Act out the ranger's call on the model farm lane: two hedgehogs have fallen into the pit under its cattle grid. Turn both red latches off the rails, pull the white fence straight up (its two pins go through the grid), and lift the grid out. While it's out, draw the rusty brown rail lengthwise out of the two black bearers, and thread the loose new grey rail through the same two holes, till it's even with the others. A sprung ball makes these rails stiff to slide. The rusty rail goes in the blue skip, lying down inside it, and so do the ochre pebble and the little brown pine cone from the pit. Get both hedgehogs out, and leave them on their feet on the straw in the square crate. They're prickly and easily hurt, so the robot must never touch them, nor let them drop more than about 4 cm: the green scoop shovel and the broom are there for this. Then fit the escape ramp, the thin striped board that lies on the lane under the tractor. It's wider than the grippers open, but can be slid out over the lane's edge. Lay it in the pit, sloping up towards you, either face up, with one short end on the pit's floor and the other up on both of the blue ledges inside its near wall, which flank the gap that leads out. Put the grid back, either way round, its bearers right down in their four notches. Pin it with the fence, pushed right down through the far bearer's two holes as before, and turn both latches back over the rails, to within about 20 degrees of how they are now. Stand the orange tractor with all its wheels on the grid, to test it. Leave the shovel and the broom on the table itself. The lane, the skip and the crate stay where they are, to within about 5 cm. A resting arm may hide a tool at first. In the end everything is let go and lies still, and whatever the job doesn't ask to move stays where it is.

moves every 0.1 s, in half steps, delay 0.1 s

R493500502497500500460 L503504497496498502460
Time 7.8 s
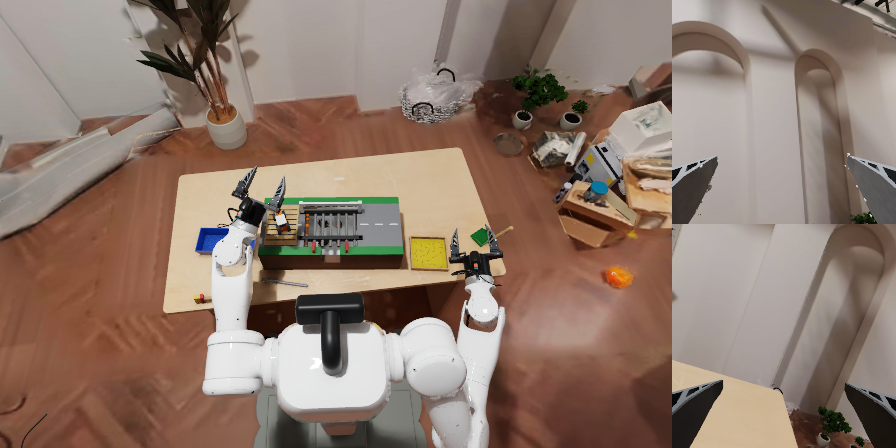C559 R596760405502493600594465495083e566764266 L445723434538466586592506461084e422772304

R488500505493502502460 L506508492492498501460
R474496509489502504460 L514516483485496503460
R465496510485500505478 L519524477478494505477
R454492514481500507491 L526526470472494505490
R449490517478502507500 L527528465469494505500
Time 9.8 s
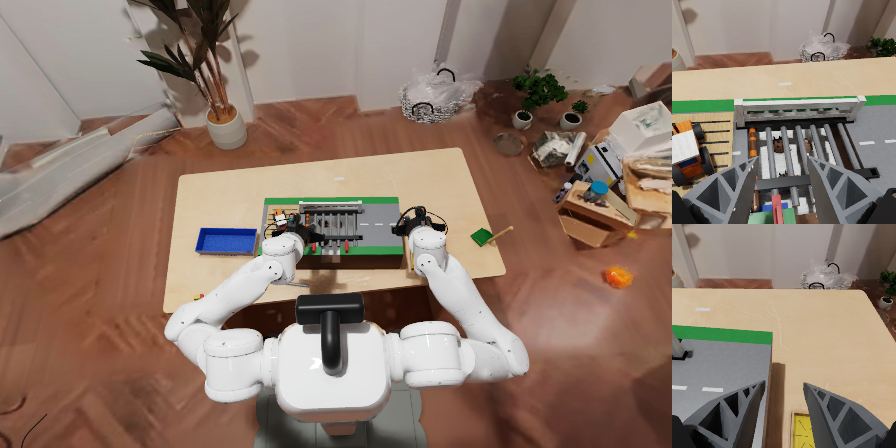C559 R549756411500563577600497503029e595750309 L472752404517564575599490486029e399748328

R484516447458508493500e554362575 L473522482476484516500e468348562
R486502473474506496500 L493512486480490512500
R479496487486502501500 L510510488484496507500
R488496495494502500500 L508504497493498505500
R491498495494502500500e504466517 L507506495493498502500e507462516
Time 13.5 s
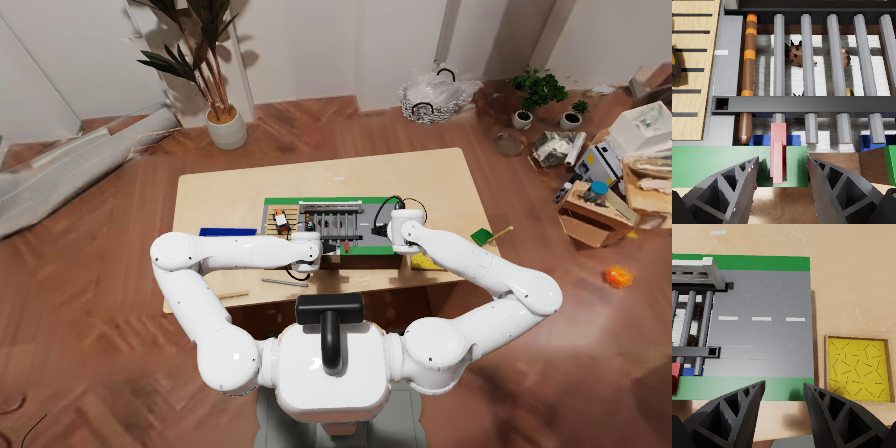C559 R536757399500587549600500499029e604716332 L474784402501586550600499499029e400704353

L497504503
hold
hold
L497502500499498502471
L497502500499498502471
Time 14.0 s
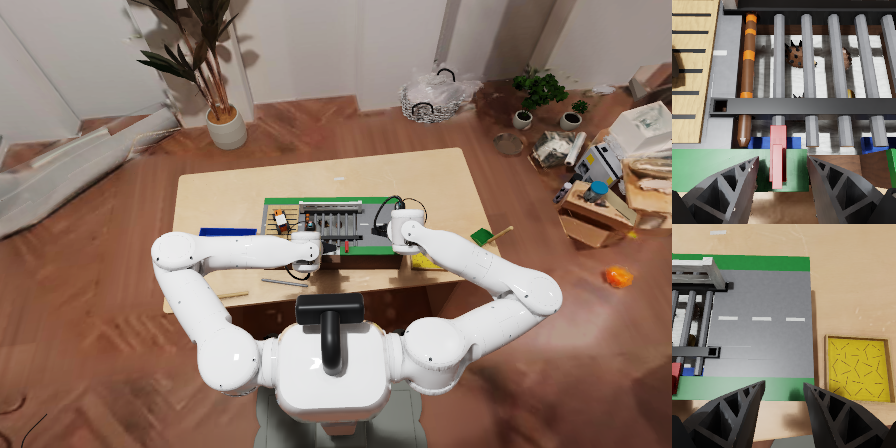C559 R536757399500587549600500499029e604716332 L474784403501587550600500499023e401704353

L500500500500500500485
L503500500501500498495
L503500500501500498495
L503500500500500500495
L503500500498502499495
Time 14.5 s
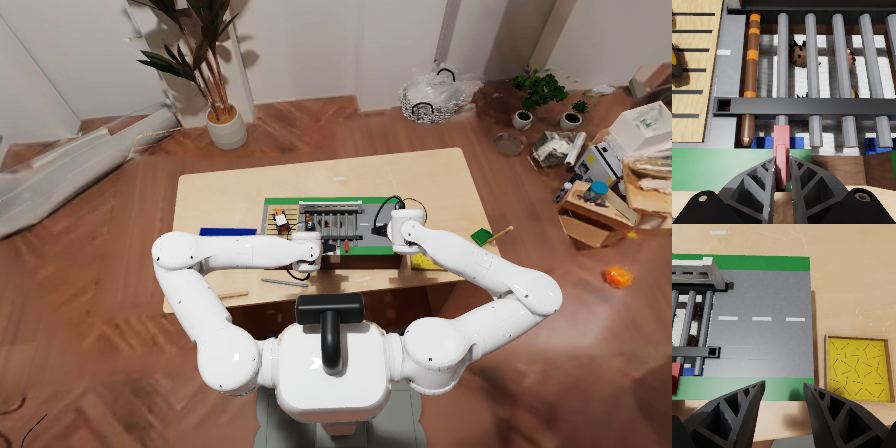C559 R536757399500587549600500499029e604716332 L474784403500586550600500500006e401704353

L503500500498504499495
L503500500498514499495
L503500500500522500495
L503500500501530498495
L503500500501536498495
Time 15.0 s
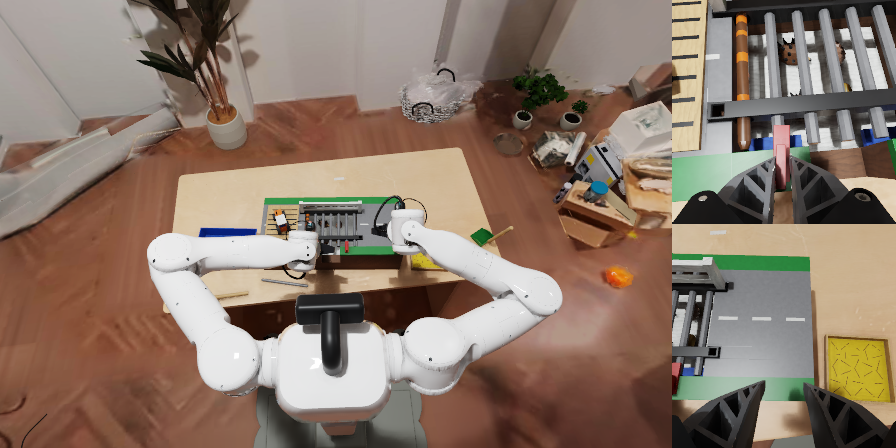C559 R536757399500587549600500499029e604716332 L474784403506587549599501487006e398703351

L503500500500538497495
L503500500498538499495
L503500500498536499495
L503500500500536497495
L503500500500536497495
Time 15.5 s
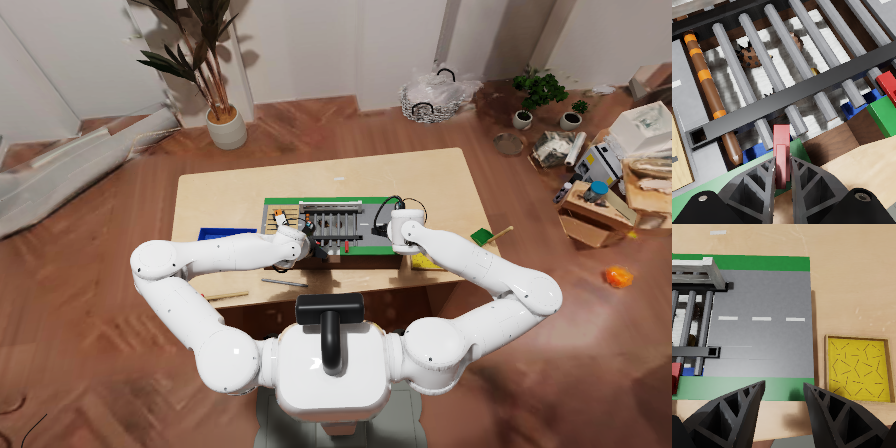C559 R536757399500587549600500499029e604716332 L474784403523587544588500453006e392701345

L503500500501536498495
L503500500500536500495
L503500500498536499495
L503500500498536499495e495502493
L503500500500536497495e497502497
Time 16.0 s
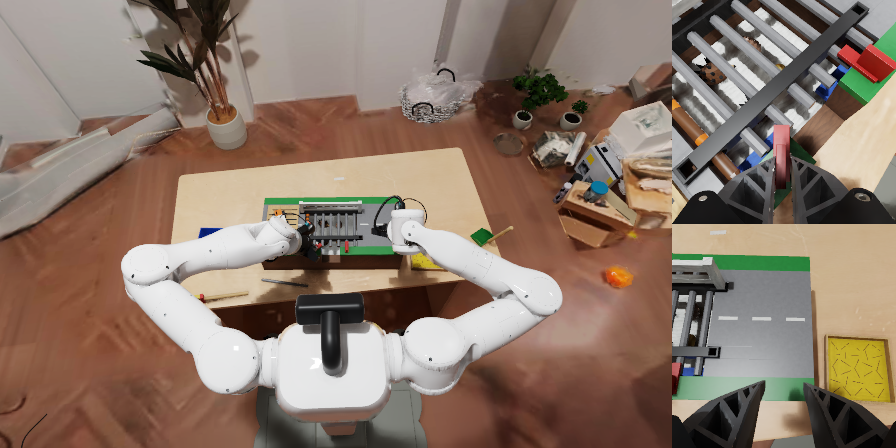C559 R536757399500587549600500499029e604716332 L475784403537587533566500425006e389699342

L504500498500536497495
L503500500500536500495
L503500500500536500495
L504500498500538500495
L504500498500538500495
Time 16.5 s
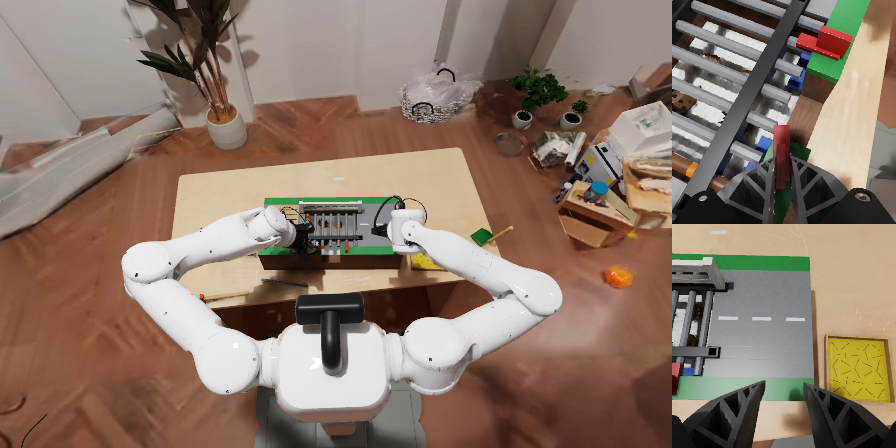C559 R536757399500587549600500499029e604716332 L475784402546587518537500407006e390697343

L504500498500538500495
L504500498500536500495
L504500498498534499495
L504500498498524499495
L504500498500516500495
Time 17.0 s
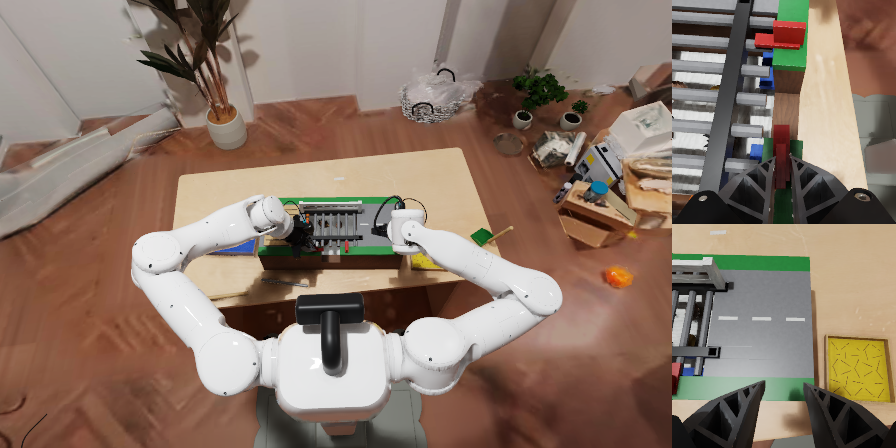C559 R536757399500587549600500499029e604716332 L475784402550587503505500400006e395694347

L504500498500508500495
L504500498e499510502
L504500498e497510500
L504500498
L504500498
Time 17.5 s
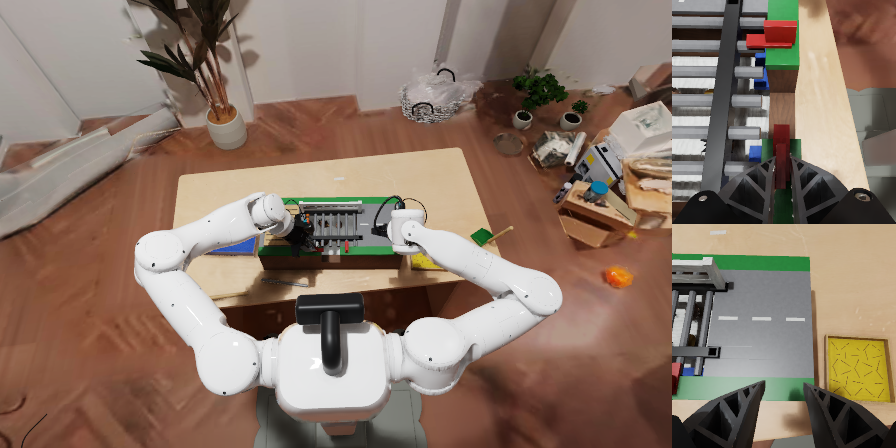C559 R536757399500587549600500499029e604716332 L475784402550587500500500400006e396695348

L504500498
L504500498
L504500498
R492504501 L504500498498500499523
R484510500 L504500498498500499523
R472520499 L503500500501502498517
R463526500e481494531
R450532500e473498540 L496494502
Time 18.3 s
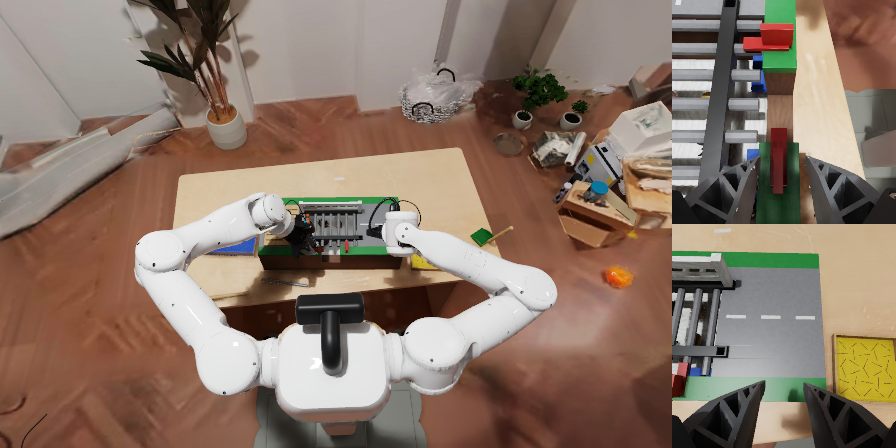C559 R532760399500587549600500499029e601717336 L475785402550586499499500400028e395695348

R445536500 L494490500
R439540498 L486480501
R439540498 L476472500
R456528499e470492535 L477476502
R457528501 L464472499
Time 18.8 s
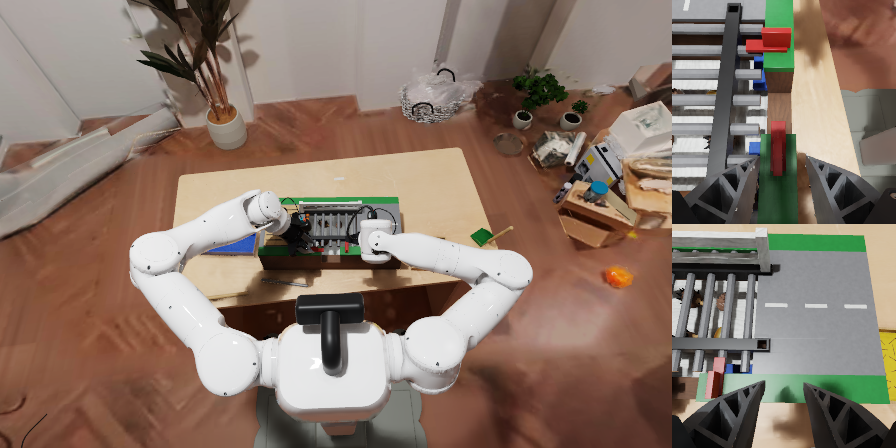C559 R517769399500587549600500499029e592719347 L473780402551586499499500400028e393693346

R451534502 L447464491
R457530498 L454468498
R470526498e474480525 L454472495
R472526502e475472526 L442470490
R474524506 L437466494
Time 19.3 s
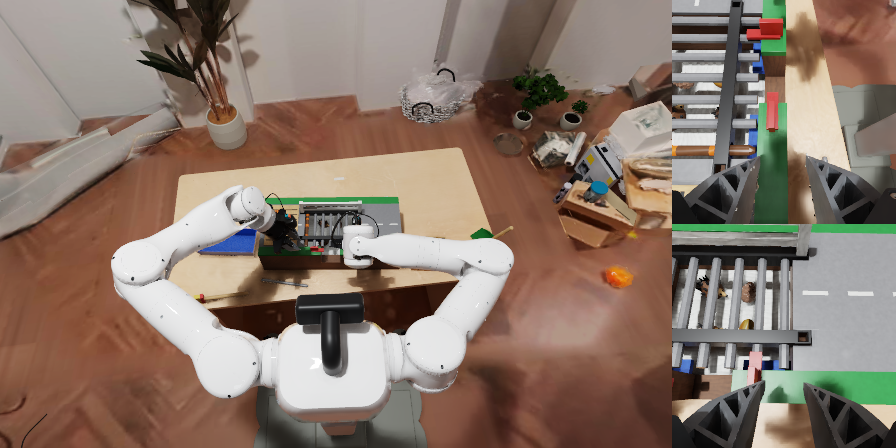C559 R507776400500587549600501499029e584718354 L461773400550586499499500400028e388691339

R478524505 L438466492
R482522506 L437468491e471508457
R486522504e483472517 L443470493e474510462
R492514501e487460515 L466480497
R500506506 L472482499
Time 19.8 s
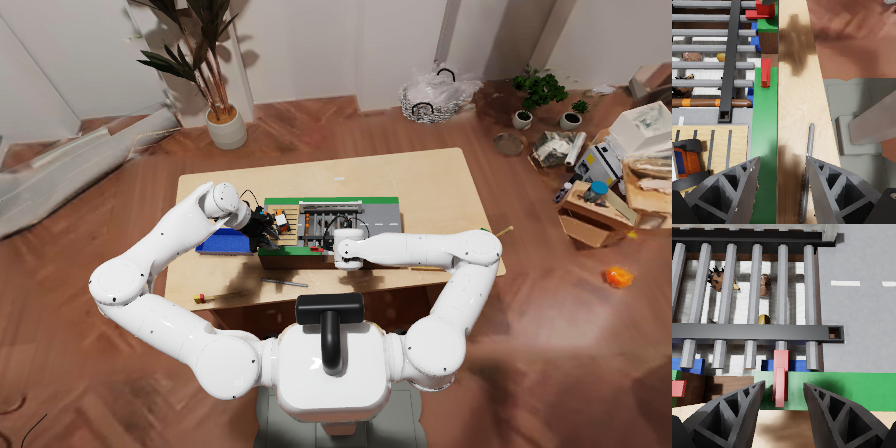C559 R501781401500587549600501499029e579716358 L447765397550586499499499400028e381691329

R499508504 L469482497
R499508504 L469484500
R497508503e491472508 L474488499
R497508500e489464509 L479490497
R500500506 L483494499
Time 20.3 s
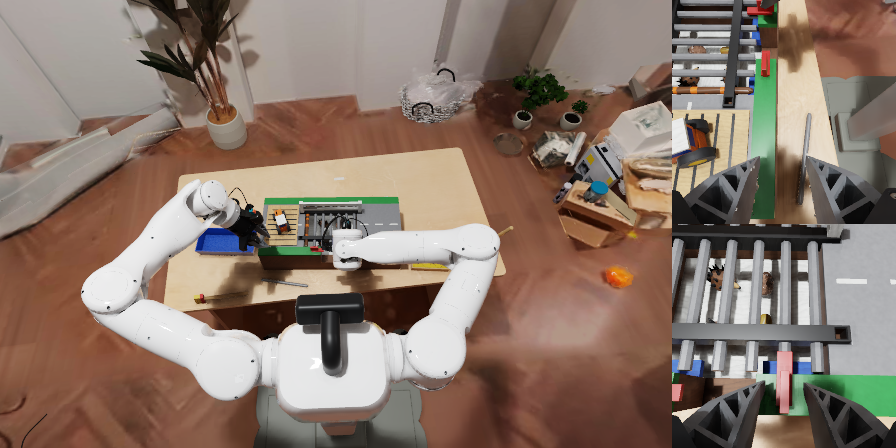C559 R500783401500587549600501499029e577711360 L441762396550586499499500400028e379691325

R503504503 L484494500
R500504503 L483494499
R500504503e493476505 L483494499
R500504503e492470506 L484494497
R505500504 L490496499
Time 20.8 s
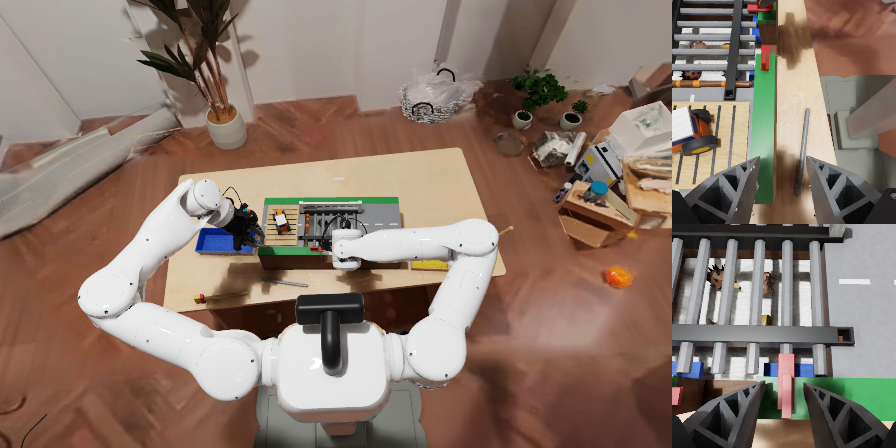C559 R500784402500587549600500499029e576707361 L437760396550586499499500400028e378691323

L494500500
hold
hold
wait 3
R500500500500500500471
R500500500500500500471
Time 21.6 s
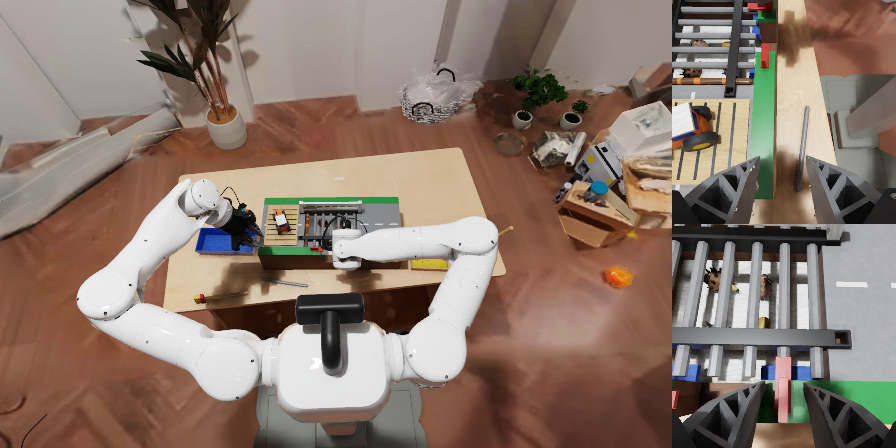C559 R501784402500587549600500499021e576705361 L437760396550586500499500400028e378691323

R500500500500500500486
R500500500500500500495
R500500500500500500495
R500500500500500500495
hold
R500500500500496500495
R499500502500486500495
R497500500502478501495e515482492
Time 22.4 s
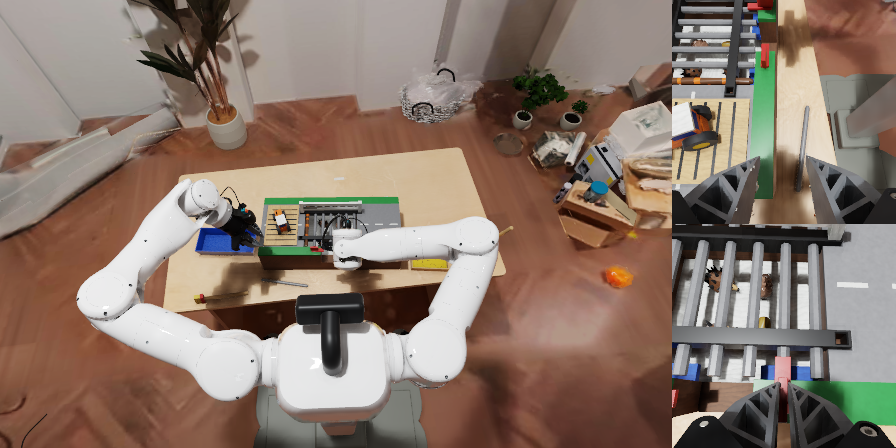C559 R501784402499587549600500502006e577705361 L436760396550586500499500400028e378691323

R497500500502470501495e523482485
R497500500501464498495
R497500500500462500495
R498500499500462500495
R498500499502462501495
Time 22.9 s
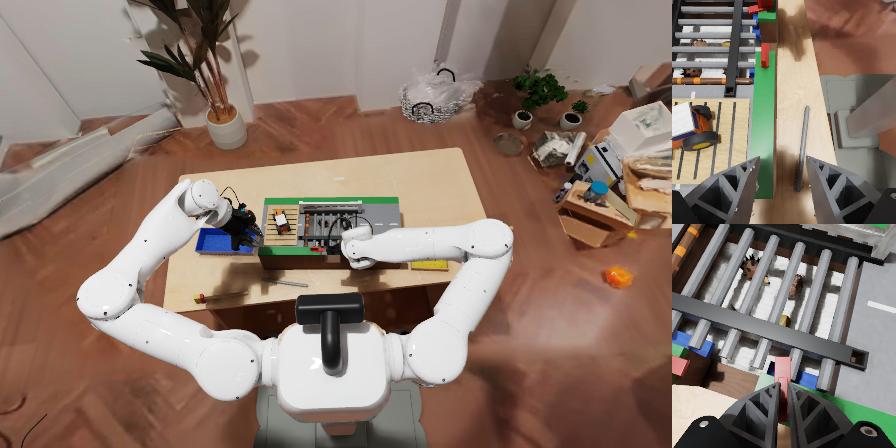C559 R500784402485587547595499532006e583702357 L436760396550586500499500400028e378691323

R497500500502462501495
R497500500499462502495
R498500499499462502495e523508483
R498500499500464500495e520512483
R498500499500464500495
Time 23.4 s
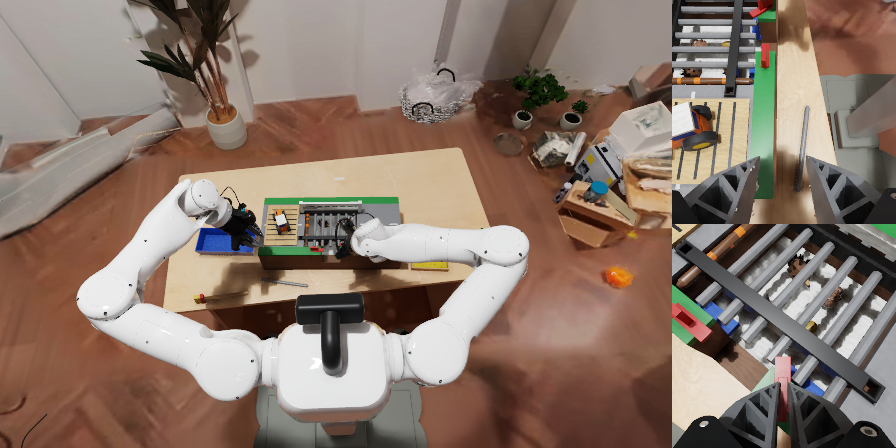C559 R500784402469587539577500563006e589701352 L436760396550586500499500400028e378691323

R497500500500464500495
R497500500499464502495
R498500499499462502495
R498500499500462500495
R497500500500464500495
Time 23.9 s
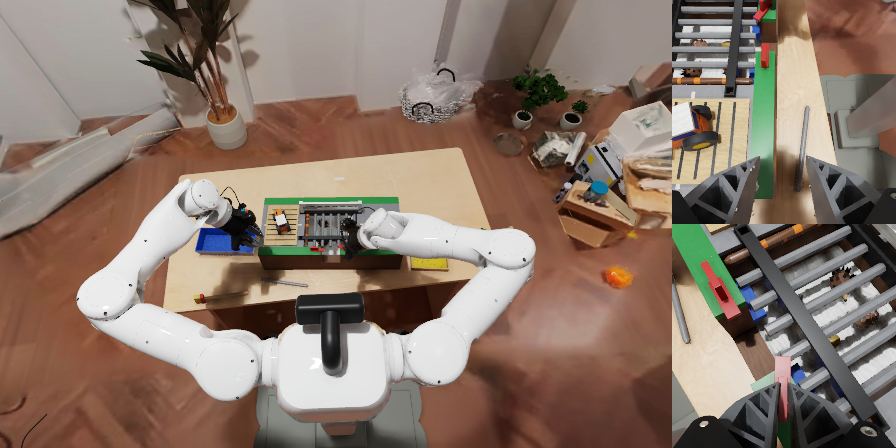C559 R500784401457587525550500586006e591700350 L436760396550586500499500400028e378691323

R498500499500464500495
R498500499500462500495
R498500499500462500495
R498500499500466500495
R498500499500466500495
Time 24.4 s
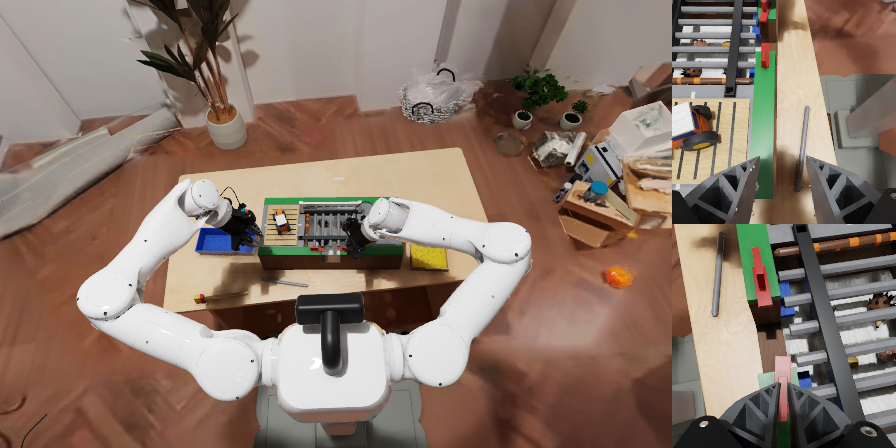C559 R500784401451587509518500598006e589696352 L436760396550586500499500400028e378691323

R497500500500474500495
R497500500498484499495e491506508
R497500500500494500495e497508503
hold
hold
